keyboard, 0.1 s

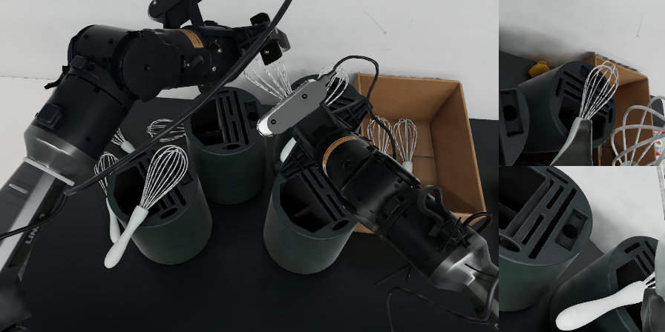R 83 482 332, -19 59 78, 76 -41 50, 9. L 8 392 374, 55 59 59, 77 -64 -7, 77. Camera 800, 0 88 47, 100 0 0

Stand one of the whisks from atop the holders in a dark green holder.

R> x6 L> d1 x6
